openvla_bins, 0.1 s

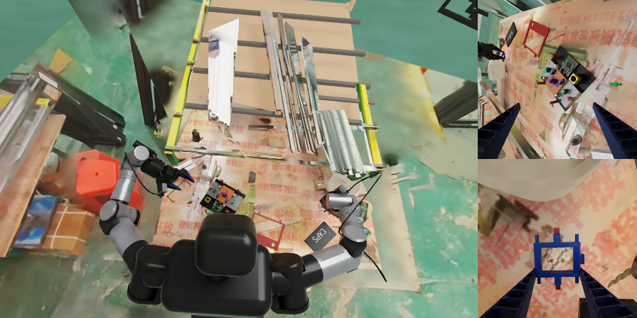R 497 280 1357, 16 26 95, 67 68 -30, 60. L -263 133 1205, 66 55 50, -74 42 51, 103. Camera 1379, 1 -42 -91

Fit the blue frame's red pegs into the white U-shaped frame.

120 127 129 127 138 148 117 128 128 128 128 128 128 255
